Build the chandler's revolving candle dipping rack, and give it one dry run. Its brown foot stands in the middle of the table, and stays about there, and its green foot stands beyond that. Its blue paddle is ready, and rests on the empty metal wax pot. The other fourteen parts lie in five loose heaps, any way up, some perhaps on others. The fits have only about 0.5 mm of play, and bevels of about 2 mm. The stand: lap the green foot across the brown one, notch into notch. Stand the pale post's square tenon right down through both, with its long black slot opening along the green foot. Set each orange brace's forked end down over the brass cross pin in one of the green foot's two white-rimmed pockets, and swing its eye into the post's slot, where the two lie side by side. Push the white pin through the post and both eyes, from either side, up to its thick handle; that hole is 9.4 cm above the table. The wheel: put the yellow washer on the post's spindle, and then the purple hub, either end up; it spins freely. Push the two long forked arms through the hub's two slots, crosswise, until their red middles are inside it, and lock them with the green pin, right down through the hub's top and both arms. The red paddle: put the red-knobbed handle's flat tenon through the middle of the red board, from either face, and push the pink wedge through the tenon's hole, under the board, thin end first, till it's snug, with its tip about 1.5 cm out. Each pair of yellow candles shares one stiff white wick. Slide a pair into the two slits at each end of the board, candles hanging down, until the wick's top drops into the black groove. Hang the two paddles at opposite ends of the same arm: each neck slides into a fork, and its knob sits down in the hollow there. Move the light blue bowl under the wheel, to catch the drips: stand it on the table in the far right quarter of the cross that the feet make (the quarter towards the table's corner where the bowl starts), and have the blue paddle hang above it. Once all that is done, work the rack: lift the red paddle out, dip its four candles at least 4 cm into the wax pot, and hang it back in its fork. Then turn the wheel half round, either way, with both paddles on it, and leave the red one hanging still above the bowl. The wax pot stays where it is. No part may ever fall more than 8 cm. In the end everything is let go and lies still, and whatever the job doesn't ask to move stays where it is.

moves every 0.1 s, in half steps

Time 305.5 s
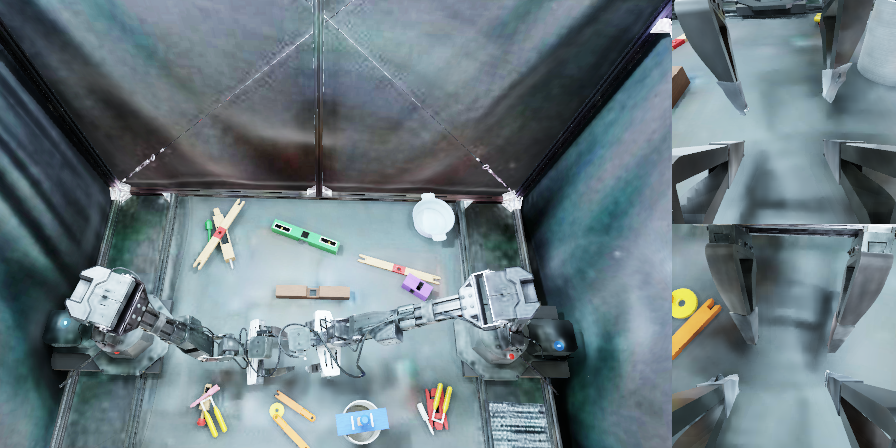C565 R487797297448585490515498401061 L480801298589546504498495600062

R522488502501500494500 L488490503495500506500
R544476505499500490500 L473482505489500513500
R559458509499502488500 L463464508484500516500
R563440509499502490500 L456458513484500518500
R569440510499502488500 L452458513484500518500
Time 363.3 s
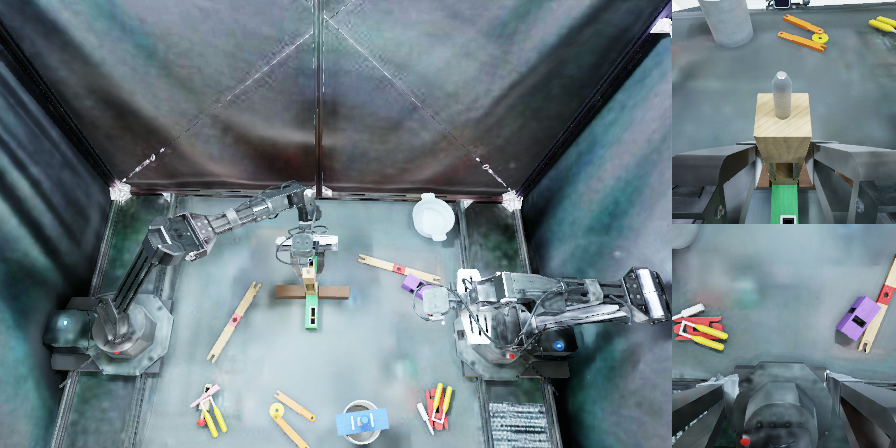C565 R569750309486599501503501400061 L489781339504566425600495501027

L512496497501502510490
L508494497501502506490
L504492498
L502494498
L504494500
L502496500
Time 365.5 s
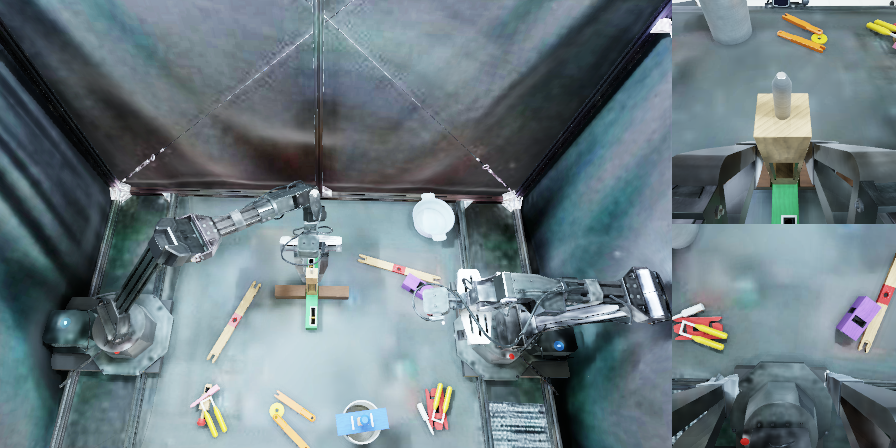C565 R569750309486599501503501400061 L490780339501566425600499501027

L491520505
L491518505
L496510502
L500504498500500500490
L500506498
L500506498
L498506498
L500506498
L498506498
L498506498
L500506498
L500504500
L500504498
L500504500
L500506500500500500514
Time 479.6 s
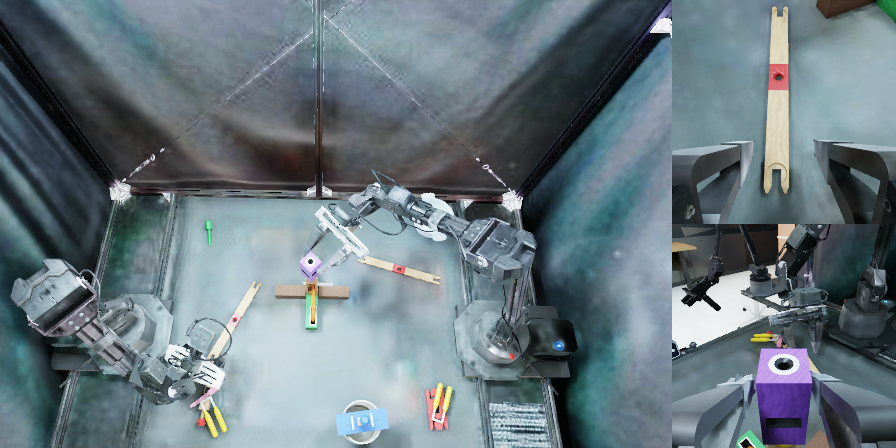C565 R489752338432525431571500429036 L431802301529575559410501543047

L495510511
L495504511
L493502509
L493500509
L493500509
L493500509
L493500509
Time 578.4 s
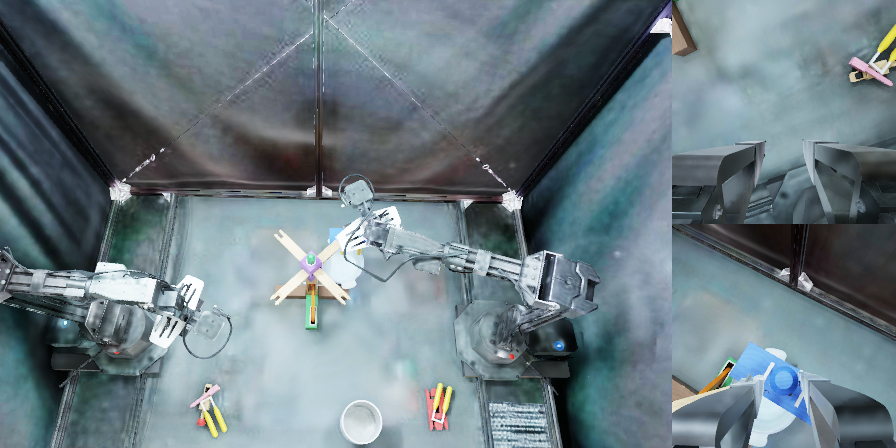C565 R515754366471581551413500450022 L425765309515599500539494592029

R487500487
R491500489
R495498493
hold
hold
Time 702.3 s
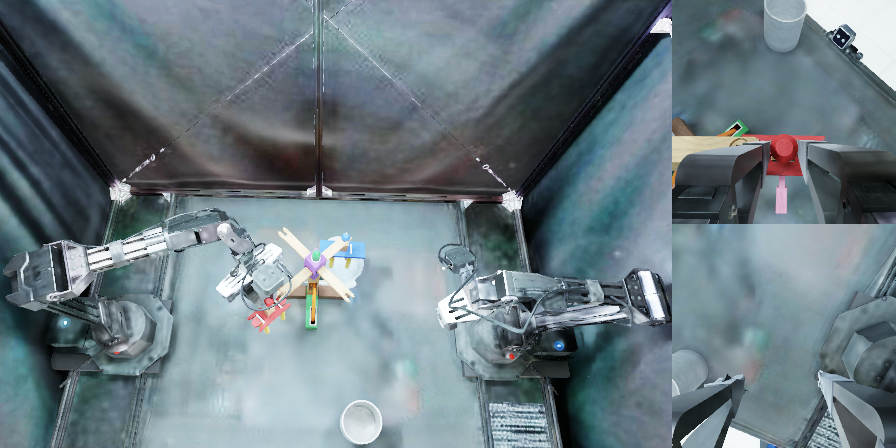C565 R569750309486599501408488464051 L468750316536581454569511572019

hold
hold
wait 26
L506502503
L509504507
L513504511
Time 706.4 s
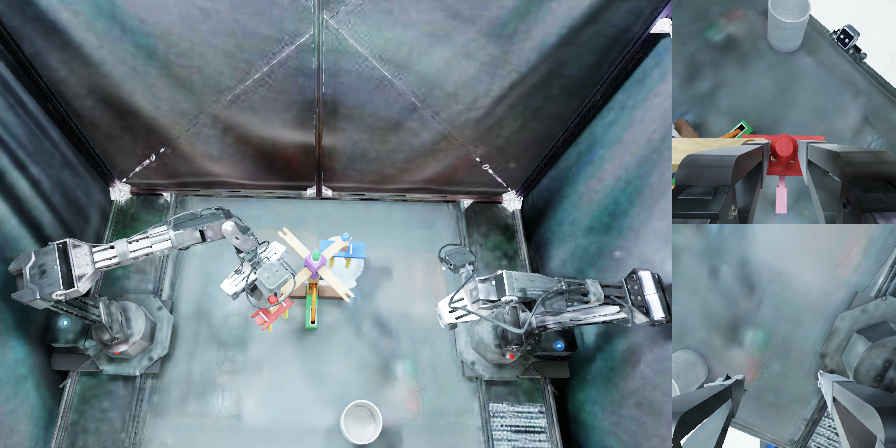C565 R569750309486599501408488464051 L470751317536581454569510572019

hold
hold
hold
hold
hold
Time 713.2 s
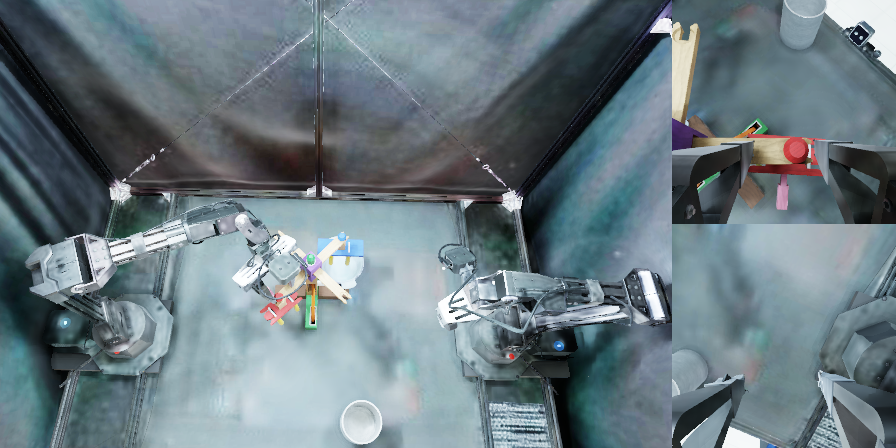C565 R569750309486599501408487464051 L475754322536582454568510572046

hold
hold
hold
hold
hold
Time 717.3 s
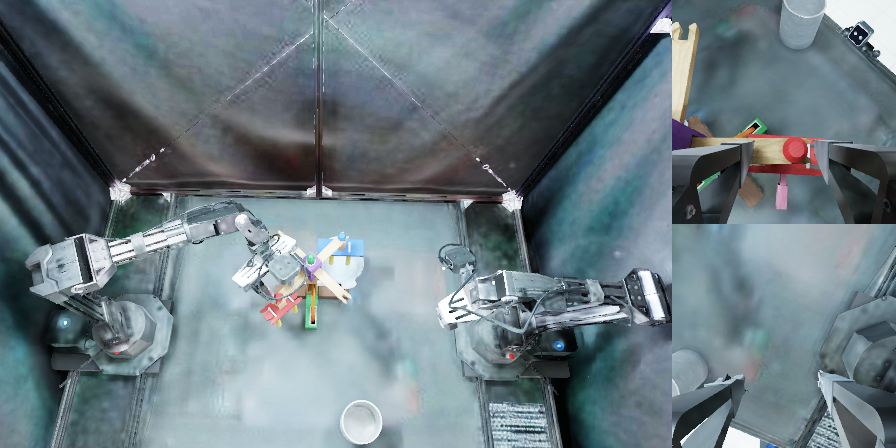C565 R569750309486599501408488464051 L475754322535582454569511572046

L484466518500502498500
L481452528503500494500
L477464524505498489500
L481482510506500485500
L484494502506500485500
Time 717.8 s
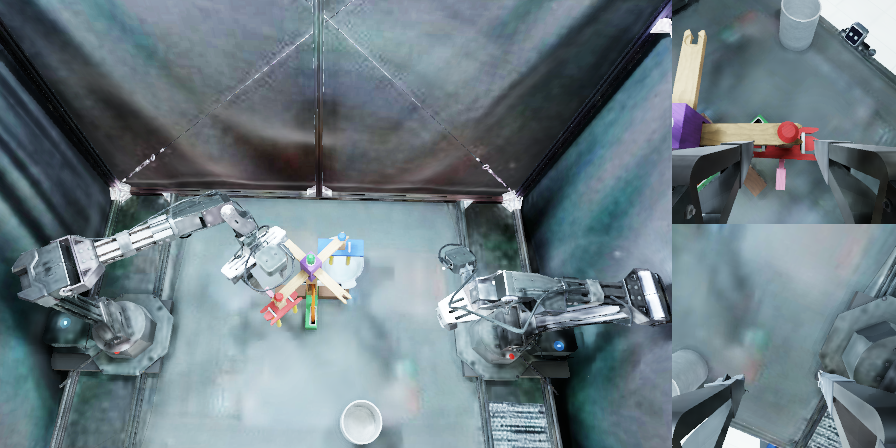C565 R569750309486599501408488464051 L470748325539581455570506571047

L490508499503500490500
L496512498501498494500
L500516498
L502516496502500496500
L502510496
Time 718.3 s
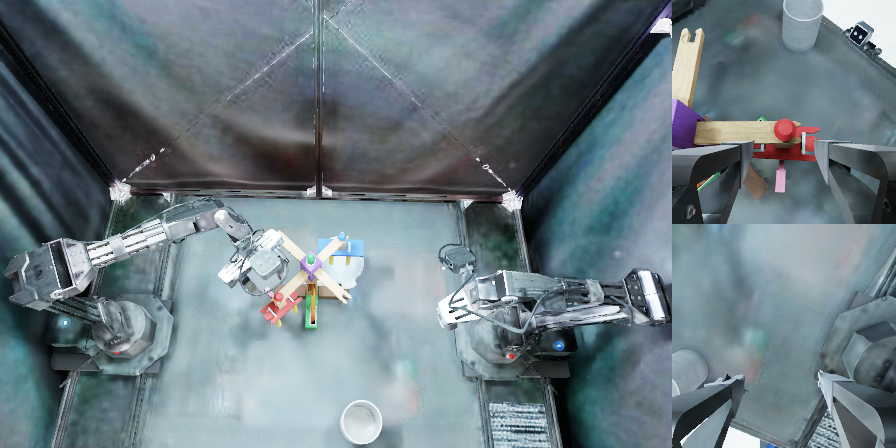C565 R569750309486599501408488464051 L470751324543579457569502572047

L502506498
hold
hold
hold
hold
L502506496
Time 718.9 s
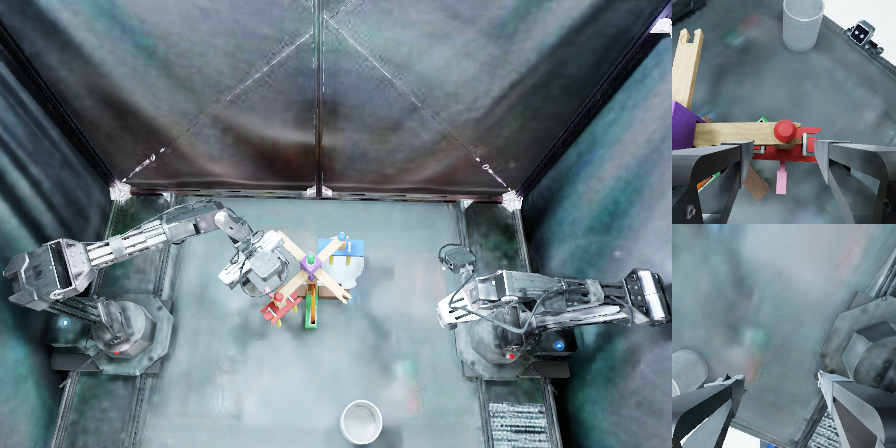C565 R569750309486599501408488464051 L470751324543579457569501572047

L505512494
L507510495
L507512493
L507516493
L507518493
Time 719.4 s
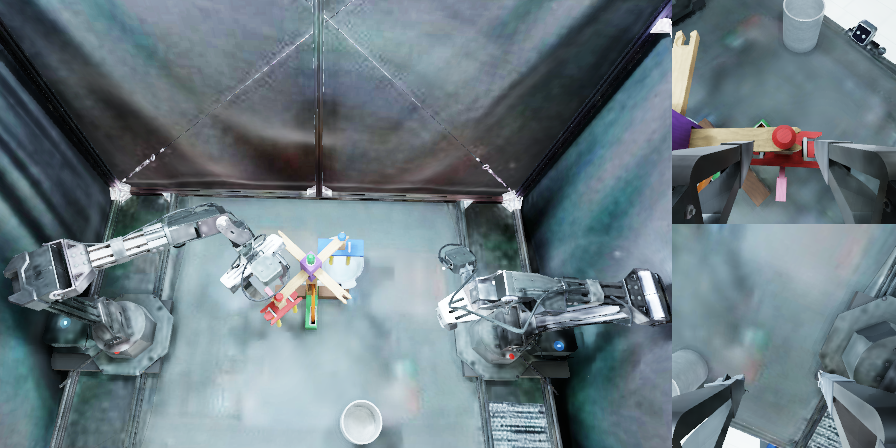C565 R569750309486599501408488464051 L471753322544579457570500572047

L509518495
L509520493
L509522495
L507522495
L506520497
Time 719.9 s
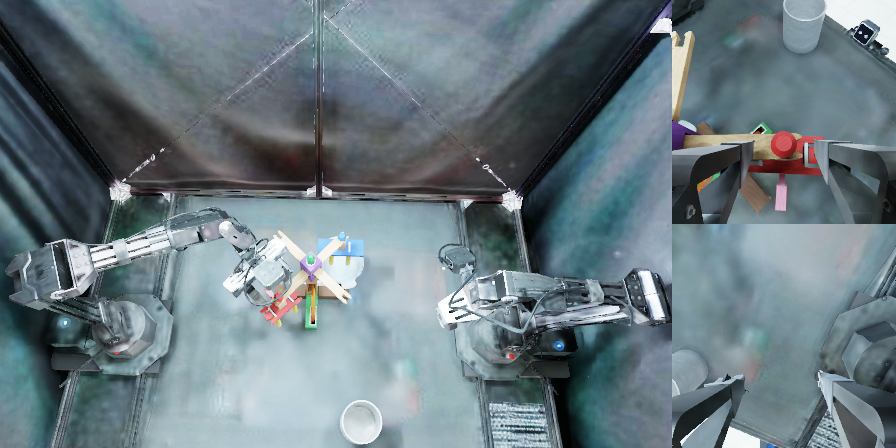C565 R569750309486599501408488464051 L472755321544579457570500572047

L504516496
L504512498
L502512500
L502512500
L502512502
L502512502
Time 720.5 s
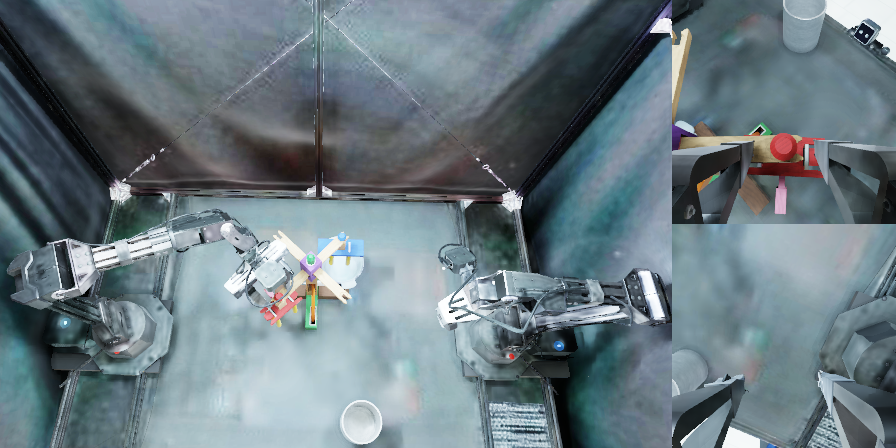C565 R569750309486599501408487464051 L473756321544579457570500572047

L502506502
L500506502
hold
hold
hold
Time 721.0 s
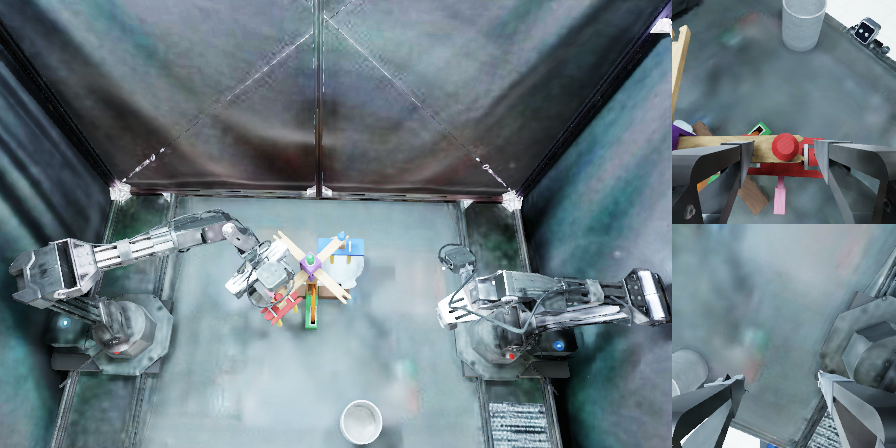C565 R569750309486599501408487464051 L473757321543579457570501572047

L500500500500502500460
L500498500500502500460
L500500500500500500468
L502498500500500500481
L500500502500500500481
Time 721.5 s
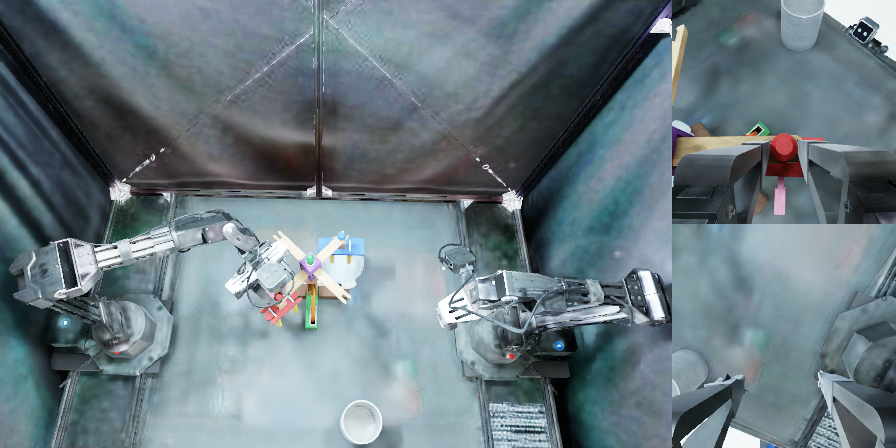C565 R569750309486599501408487464051 L473757321543579456570501571020

L500500500500500500481
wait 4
L500486500
L500476500
L500476500
L500480500
L495484493
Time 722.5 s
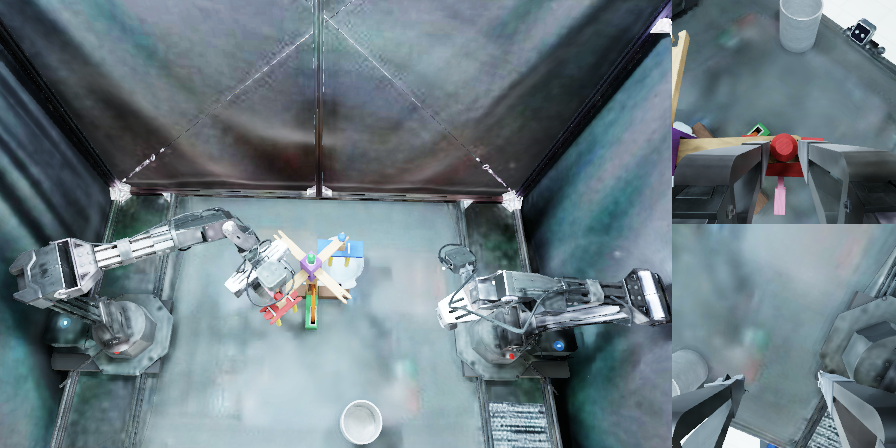C565 R569750309486599501408487464051 L473755321542580456571502571020

L488486485
L480488478
L475492469
L483490456500502502490
L488490444502502504490
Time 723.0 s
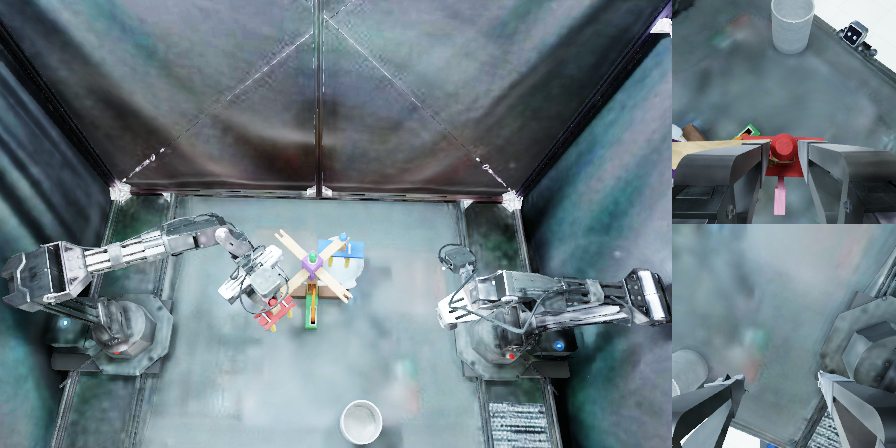C565 R569750309486599501408487464051 L470754315541580456570503571020

L513486435503502506490
L533480435505502507490
L547478443506504505490
L554480446508502505490
L557480444508498505490
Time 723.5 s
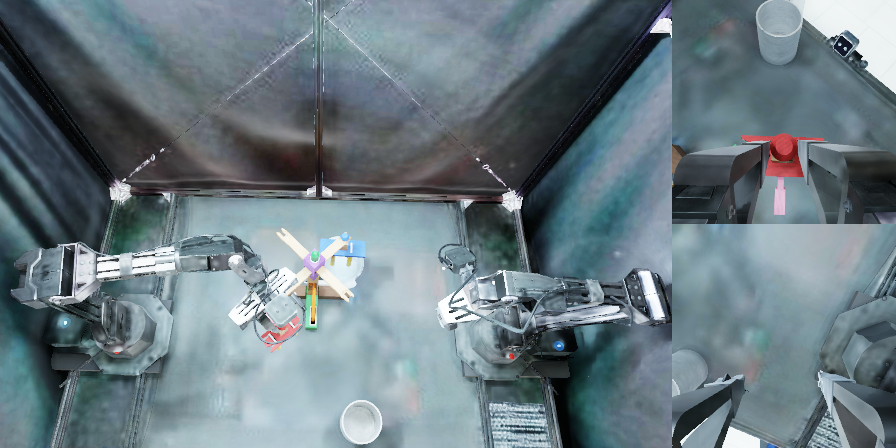C565 R569750309486599501408487464051 L476752304535584458571505570020

L559478442508496505490
L541482460
L543482460504496500490
L549480457504494500490
L558476446506492501490
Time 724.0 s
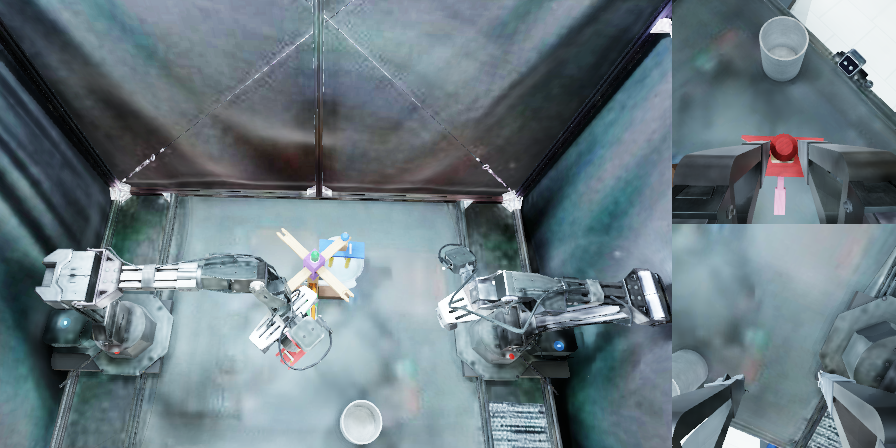C565 R569750309486599501408487464051 L488749292533587463568506574020

L541478458504496498490
L541478458504494496490
L549474455505488494490
L558474446505486494490
L541478456503494494490
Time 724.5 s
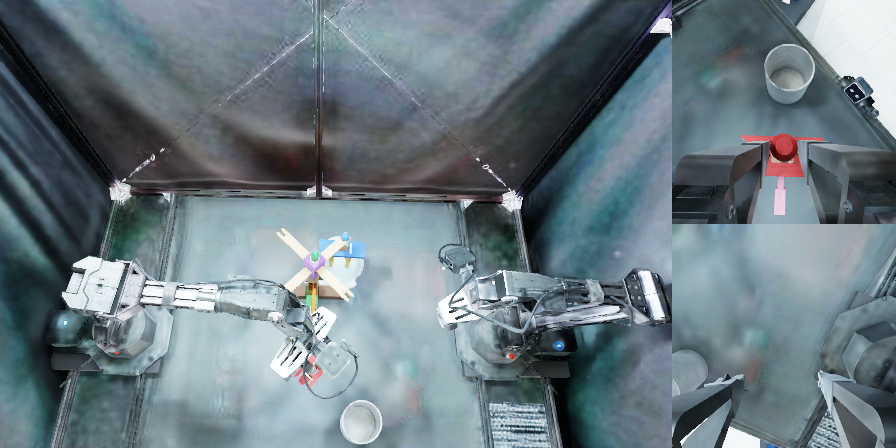C565 R569750309486599501408487464051 L498748282534588468562504578020

L541476458503492492490
L549470457501486490490
L558470446501482490490
L539472458501490490490
L539472458499488490490
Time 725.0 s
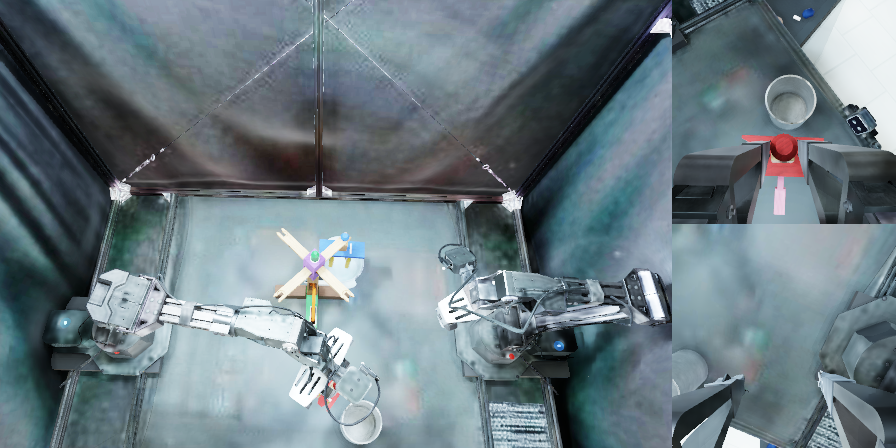C565 R569750309486599501408487464051 L507746272539588472555502584020

L549466455498482486490
L556468452498480486490
L539470458499488488490
L532472465497490488490
L529474471497488488490
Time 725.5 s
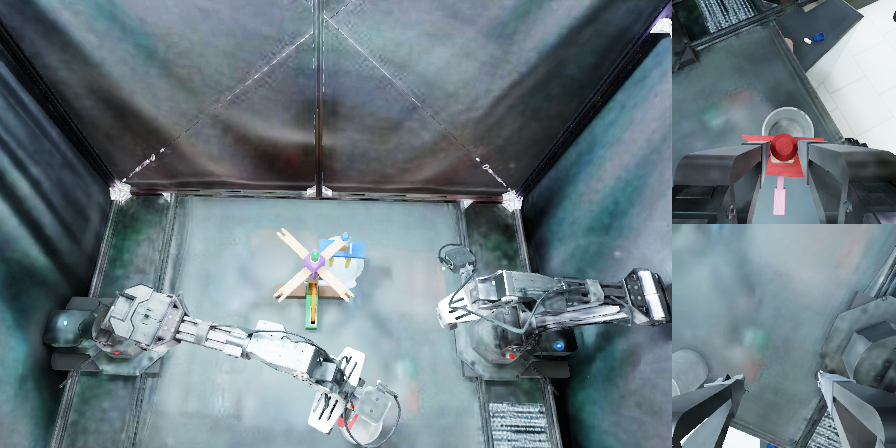C565 R569750309486599501408488464051 L516745263546585476545501589020

L529476475495488487490
L525476477497492488490
L520474482497492488490
L516470486497494488490
L511478489497496490490
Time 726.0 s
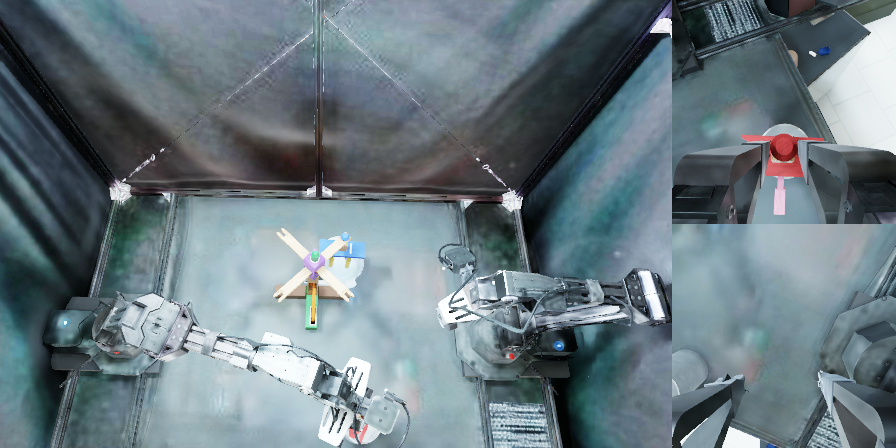C565 R569750309486599501408488464051 L521745259551583477540501592020

L509482495497496492490
L506488497499496492490
L505494494499498494490
L502490496501498494490
L500490498
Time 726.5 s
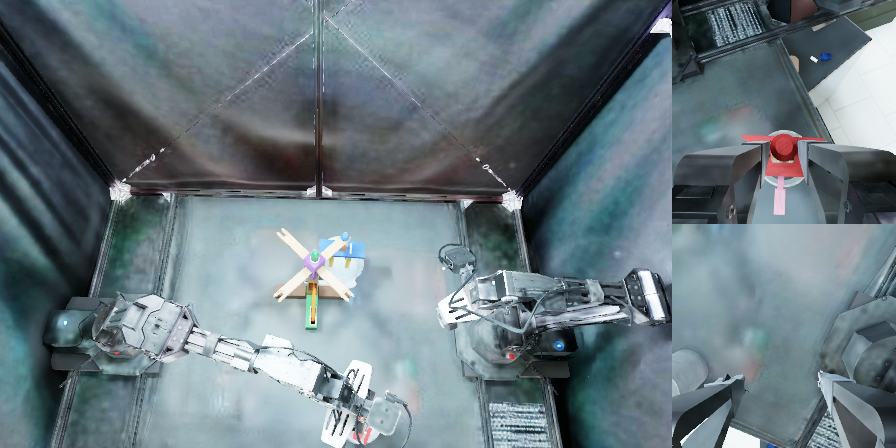C565 R569750309486599501408488464051 L522746258553582477538501592020

L498486498
L498484498
L498482500
L498482502
L498482500
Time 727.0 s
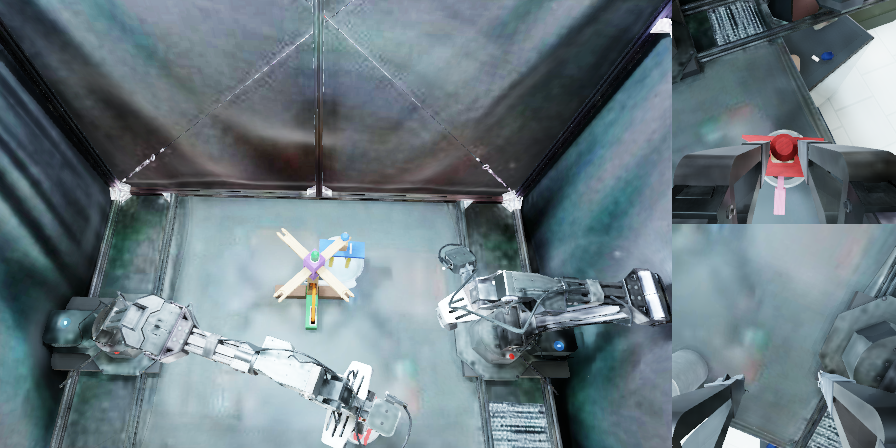C565 R569750309486599501408488464051 L522747258553582478538500592020

L498482500
L498480500
L498480500
L498482500
L500488502
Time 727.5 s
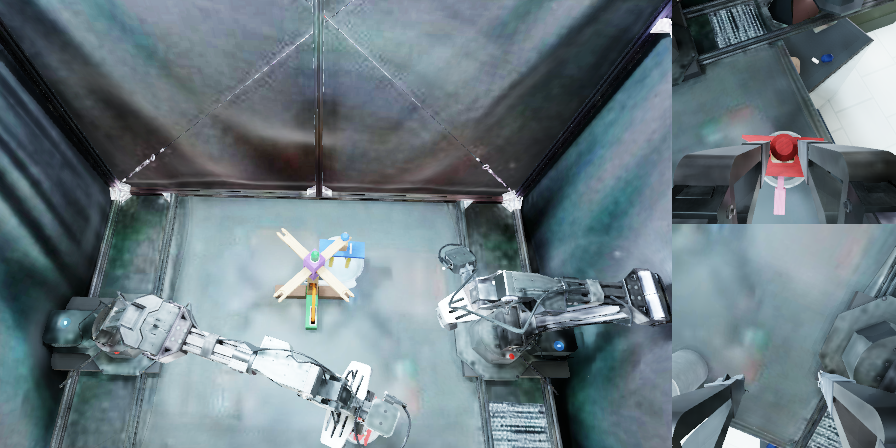C565 R569750309486599501408488464051 L522746258554582478538500593020

L500496500
hold
hold
hold
hold
L502496502
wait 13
L500506504496500498490
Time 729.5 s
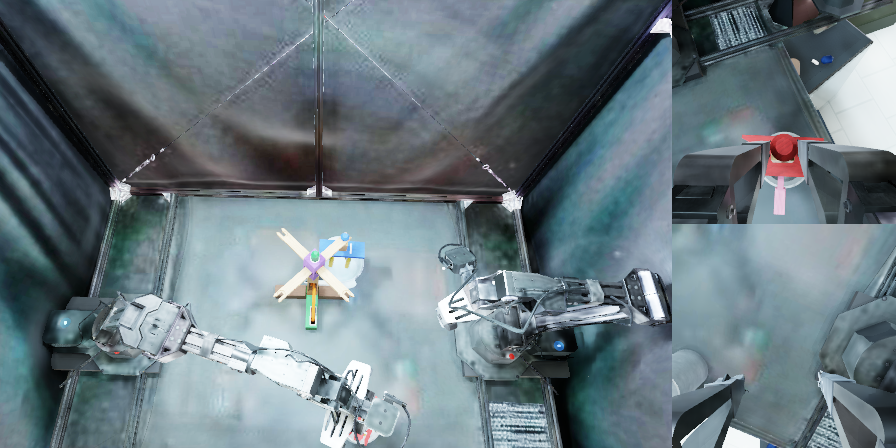C565 R569750309486599501408487464051 L522745258554581478538500593020

L499514506494498497490
L501530510
L502544516
L500552514
L501550512
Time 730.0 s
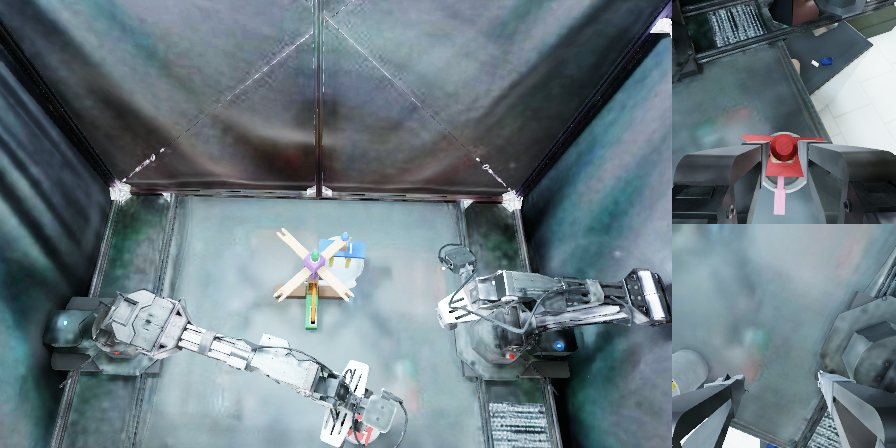C565 R569750309486599501408487464051 L522751259556580476537502593020

L497550506
L497548506
L499534506
L497530506
L497530506
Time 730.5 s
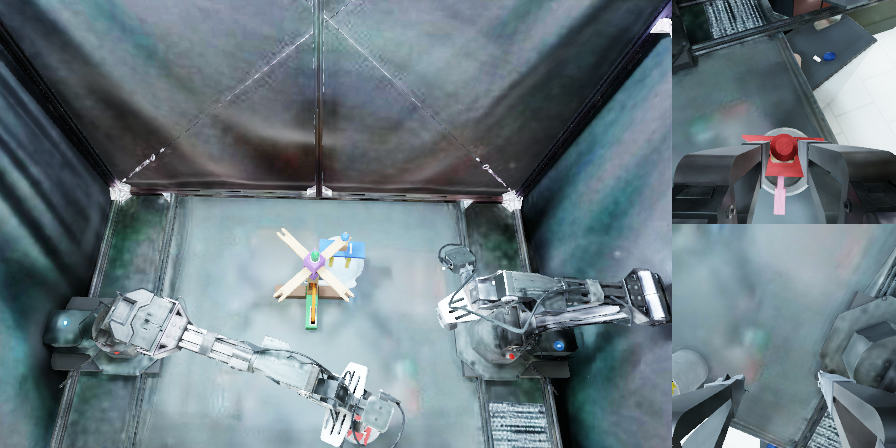C565 R569750309486599501408487464051 L522758259556580476537502593020

L497530506
L497526506
L498522504
L496512500
L495502493502502500490
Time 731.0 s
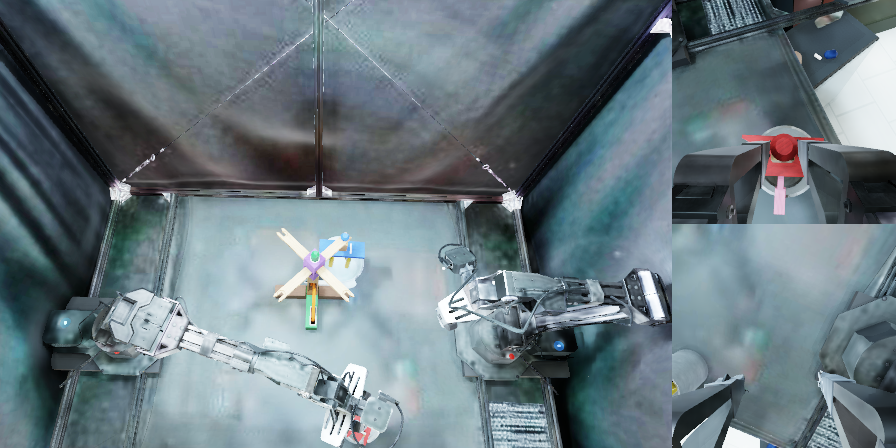C565 R569750309486599501408487464051 L522761259556579476537502593020

L495504493
L494502495
L496504496
L496504496
L496502496
L496502496
L498504498
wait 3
L500486500
L500474500
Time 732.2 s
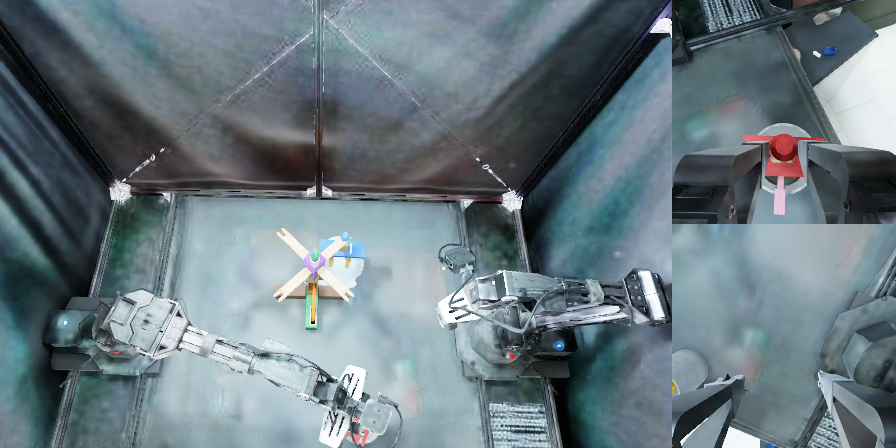C565 R569750309486599501408487464051 L522761258555580477537501593020

L502448500
L502436498
L500426502
L500428504
L477450522502504504490
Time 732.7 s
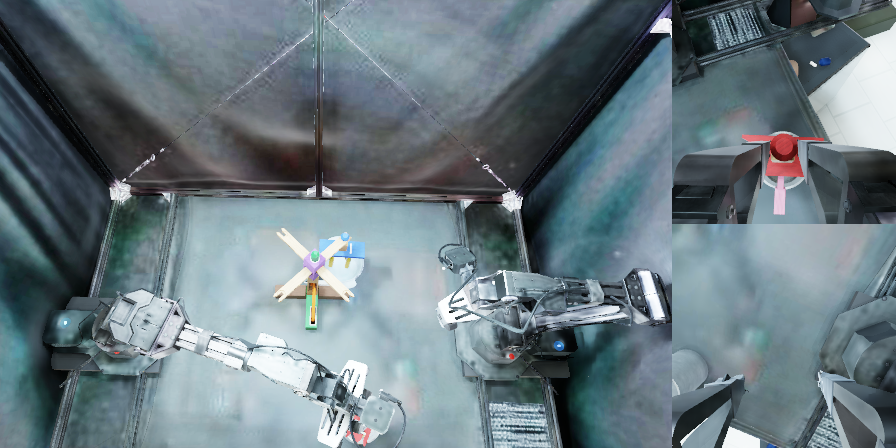C565 R569750309486599501408487464051 L521747258555580476538501592020

L461472542501506510490
L470484537501504508490
L464496548501502508490
L452510555501504508490
L443516562501504510490
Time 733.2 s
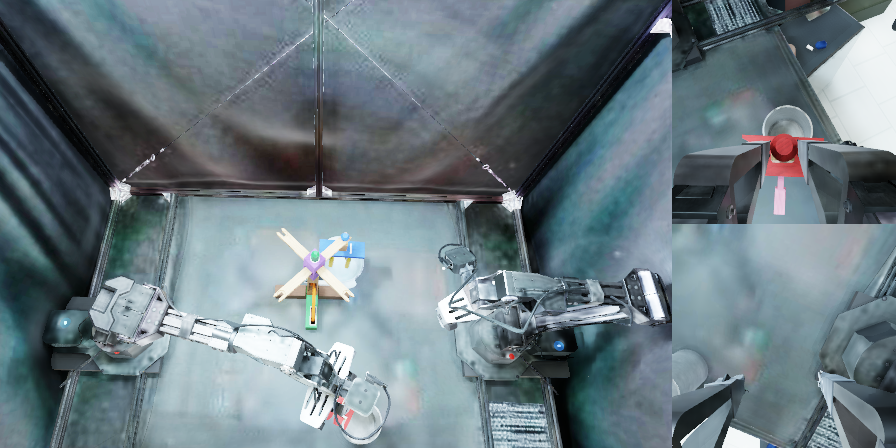C565 R569750309486599501408487464051 L511743267549583475542502590020

L458512550499502508490
L458516550499502508490
L450518551499502508490
L445516560497502508490
L458516548497502506490
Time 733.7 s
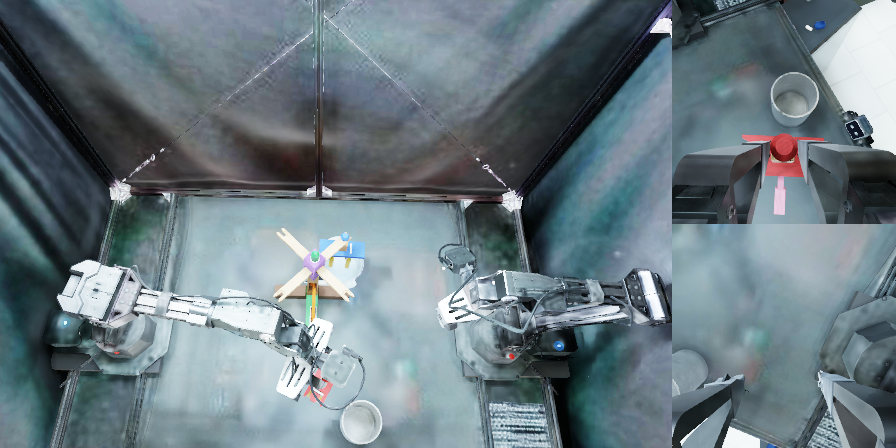C565 R569750309486599501408487464051 L500743278546585473545505589020

L458518548
L450524551497500506490
L443522558497498506490
L458520548497498506490
L459522546495498506490
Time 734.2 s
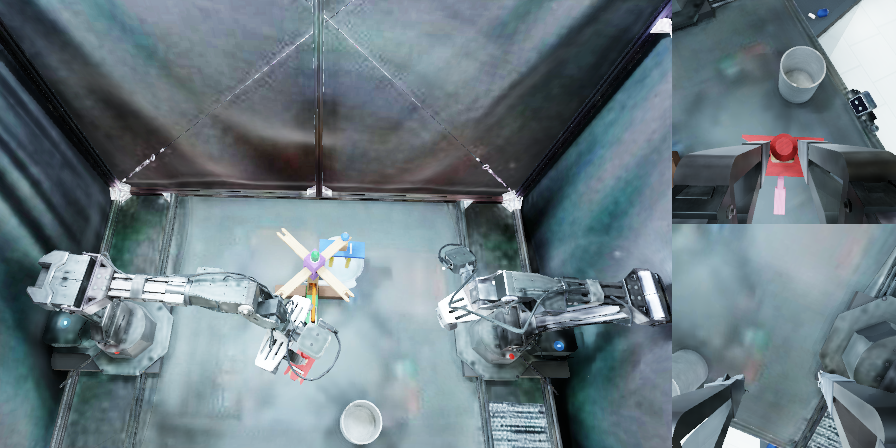C565 R569750309486599501408487464051 L489744288545585472545506589020

L452526551496496504490
L445528556494494503490
L458526548496496504490
L457528543496494504490
L452528549496492504490
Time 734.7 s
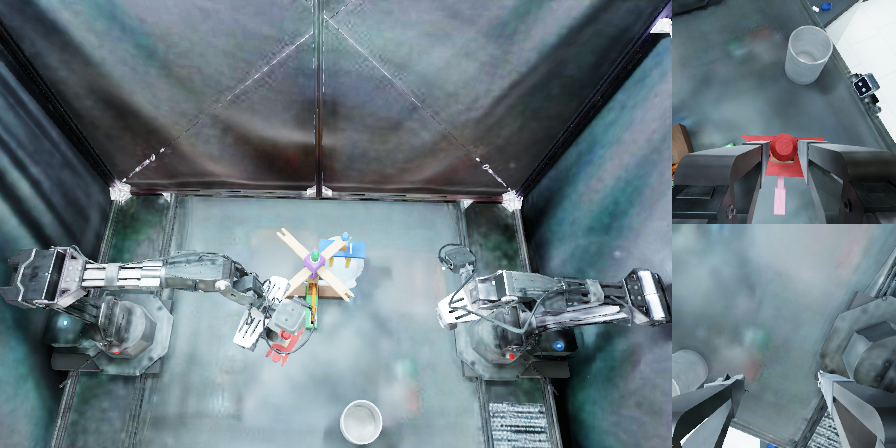C565 R569750309486599501408487464051 L478745298547583471542507590020

L446528554494492501490
L459528546496492504490
L469528543496492504490
L476528538496494504490
L480530538496492504490
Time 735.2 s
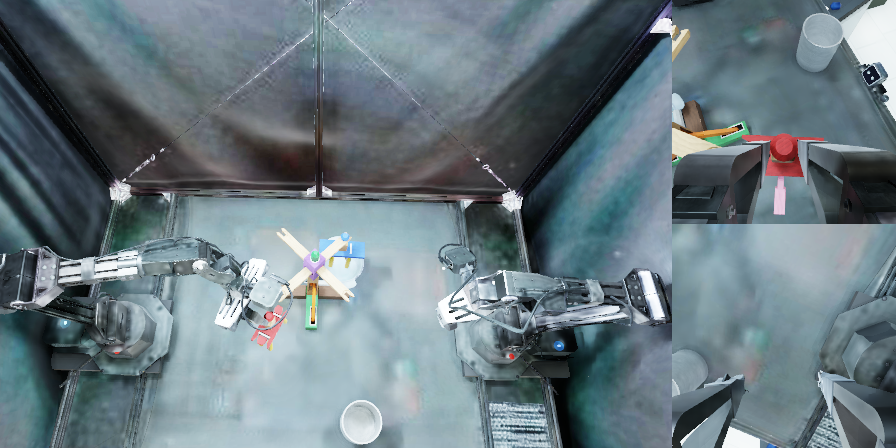C565 R569750309486599501408487464051 L469746308551582472538507592020

L484528532496492504490
L487526525496494504490
L492526517496496504490
L500526516495498506490
L506528515495498506490
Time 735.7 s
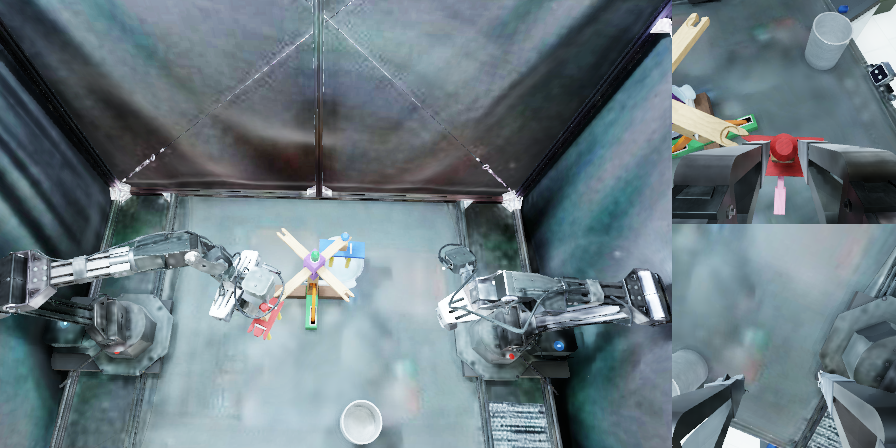C565 R569750309486599501408487464051 L466746312553580474536507593020

L510526519495498506490
L512528519495498508490
L514530520495498508490
L512530515495498508490
L511526509495500508490
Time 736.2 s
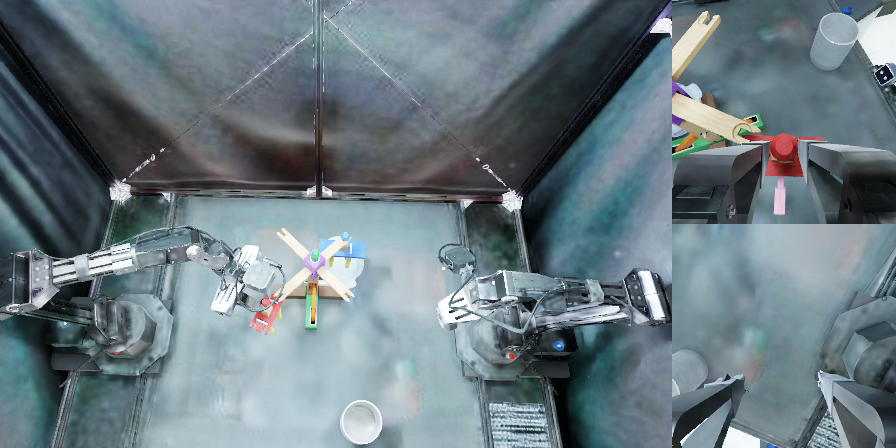C565 R569750309486599501408487464051 L467747315554580474535507593020

L509524505497500508490
L511524505497500508490
L511524505495498508490
L512524503495500508490
L508516503
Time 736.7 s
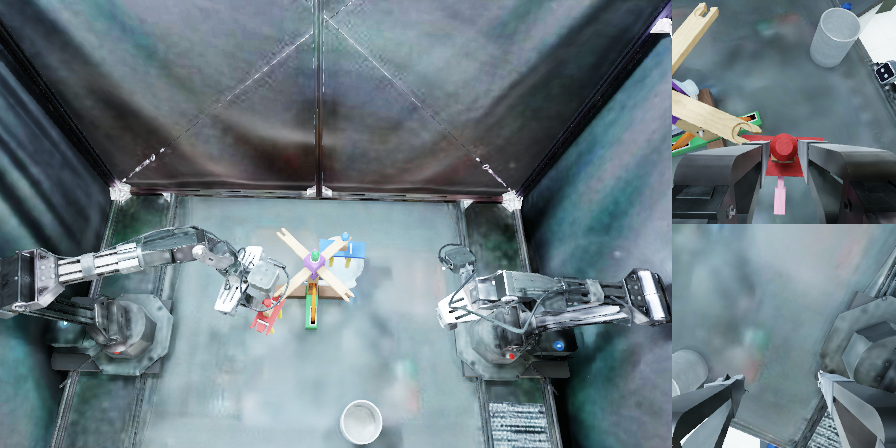C565 R569750309486599501408487464051 L468749315552581473535509593020

L504508504
L502504502
hold
hold
hold
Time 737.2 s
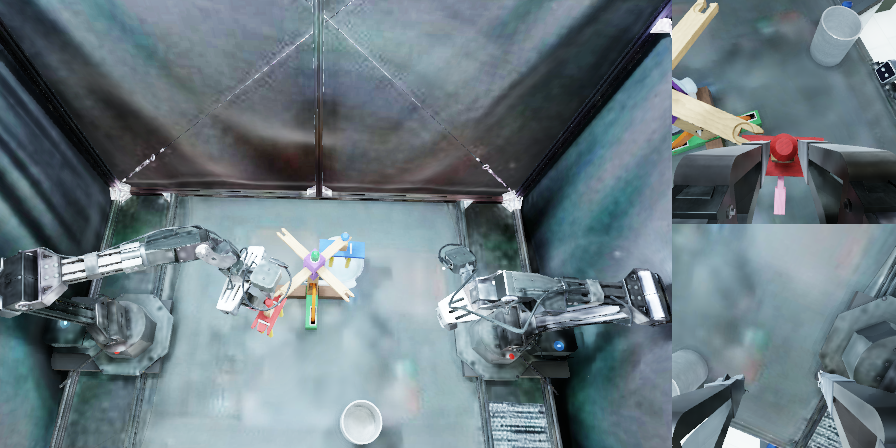C565 R569750309486599501408488464051 L468750316551581472535510593020

hold
hold
hold
hold
hold
